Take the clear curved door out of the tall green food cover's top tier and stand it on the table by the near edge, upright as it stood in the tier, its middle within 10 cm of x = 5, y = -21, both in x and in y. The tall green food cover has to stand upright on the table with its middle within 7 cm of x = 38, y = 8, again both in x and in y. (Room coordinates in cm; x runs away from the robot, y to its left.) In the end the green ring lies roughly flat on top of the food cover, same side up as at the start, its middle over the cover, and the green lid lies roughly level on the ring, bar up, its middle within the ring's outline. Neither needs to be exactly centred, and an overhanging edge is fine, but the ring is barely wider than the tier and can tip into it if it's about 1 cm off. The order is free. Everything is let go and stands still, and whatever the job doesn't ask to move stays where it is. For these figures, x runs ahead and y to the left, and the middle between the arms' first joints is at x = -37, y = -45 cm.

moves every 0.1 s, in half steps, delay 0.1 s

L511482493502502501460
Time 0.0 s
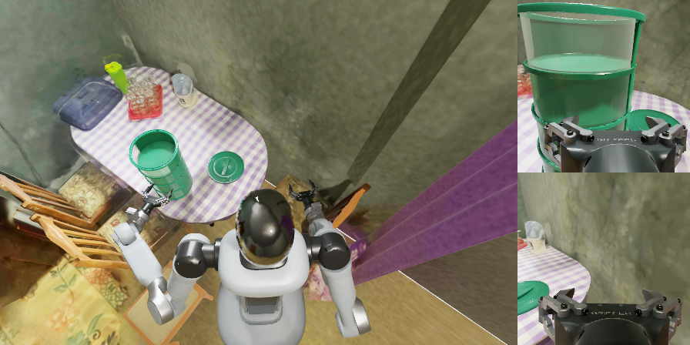C562 R554814405479527594598501522102e587790246 L385815400531526591595497469102e417798259

L521462487504506499460
L536432477506510500460
L545414470506512500470
L552400466508516500482
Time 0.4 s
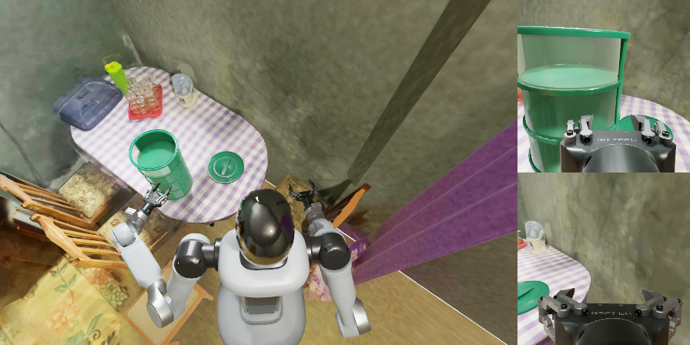C562 R554814405479527594598501522102e587790246 L390806396536523590593497464055e417797256

L554398466510516501491
L554394479508518500500
L557394490508520500500
L551394517506524502500
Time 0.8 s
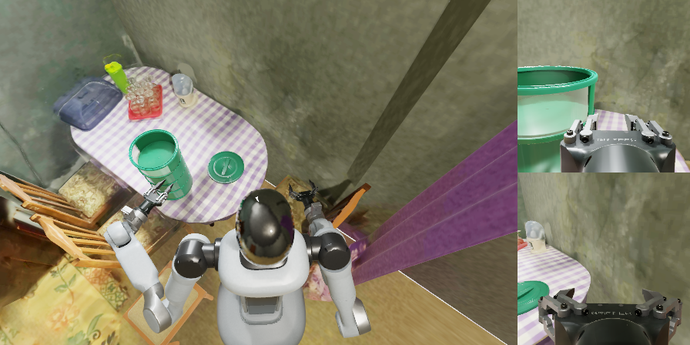C562 R554814405479527594598501522102e587790246 L402785390547518586588498452042e413794254

L549400538504528501500e397456542
L538418553501526502500e388444552
L522452559495520503500
L513462562497518503500
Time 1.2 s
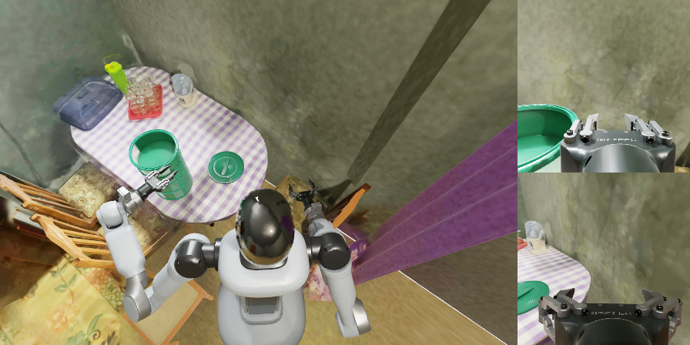C562 R554814405479527594598501522102e587790246 L411766398562517576577501437042e395786263

L508468563497516503500e420438564
L504476564495514503500e423426560
L499482566494514505500
L498482568495514503500
